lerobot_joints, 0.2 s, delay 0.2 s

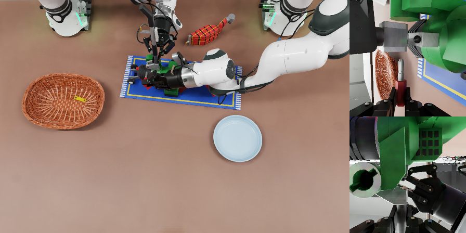R joints 44 41 45 -127 -100 69 -24, 291 -70 165, 99 -11 -9, 11 99 -1, 17. L joints 7 76 -60 -116 36 191 138, 371 -113 113, -7 -89 -44, 3 44 -90, 15. Camera 844 27 1039, -33 -2 -94, -2 100 -2
{"right_j1.pos": 43.7, "right_j2.pos": 40.9, "right_j3.pos": 45.0, "right_j4.pos": -126.9, "right_j5.pos": -100.2, "right_j6.pos": 68.9, "right_j7.pos": -23.9, "right_grip.pos": 19, "left_j1.pos": 7.3, "left_j2.pos": 76.4, "left_j3.pos": -60.4, "left_j4.pos": -115.6, "left_j5.pos": 35.5, "left_j6.pos": 190.9, "left_j7.pos": 137.6, "left_grip.pos": 17}

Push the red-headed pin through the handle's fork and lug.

{"right_j1.pos": 44.2, "right_j2.pos": 42.1, "right_j3.pos": 44.4, "right_j4.pos": -126.3, "right_j5.pos": -100.6, "right_j6.pos": 68.6, "right_j7.pos": -24.1, "right_grip.pos": 0, "left_j1.pos": 8.7, "left_j2.pos": 78.0, "left_j3.pos": -61.5, "left_j4.pos": -116.8, "left_j5.pos": 36.3, "left_j6.pos": 189.8, "left_j7.pos": 139.5, "left_grip.pos": 0}
